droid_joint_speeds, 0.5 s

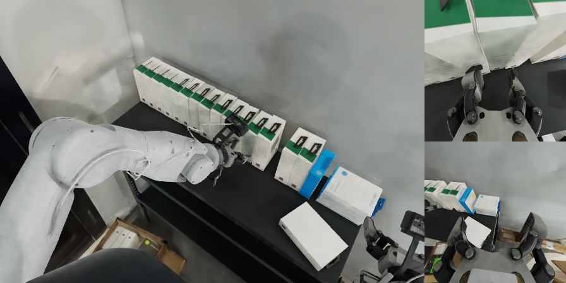R joints -52 -74 88 -121 -71 5 76, 557 -238 248, 95 14 -29, 15 -99 -1, 120. L joints -37 -78 74 -81 -66 4 13, 662 188 69, 80 -18 -57, -22 -97 0, 50. Camera 163 -51 812, 51 36 -78, 58 -82 0

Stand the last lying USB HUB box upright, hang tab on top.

[0.00, 0.00, 0.00, 0.00, 0.00, 0.00, 0.00, 0.00, -0.49, 0.22, 0.03, -0.55, 0.08, 0.10, -0.01, 0.58]
